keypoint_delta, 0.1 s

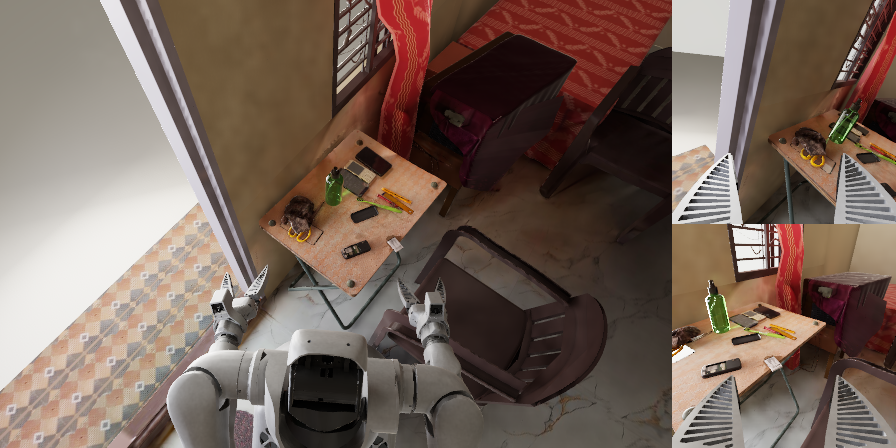R 285 1150 466, 1 46 89, 100 -2 0, 113. L -237 1127 480, 5 37 93, 95 -29 6, 119. Camera 1322, 2 86 50, 100 -3 0

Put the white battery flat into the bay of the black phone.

R502504533495521480479517500
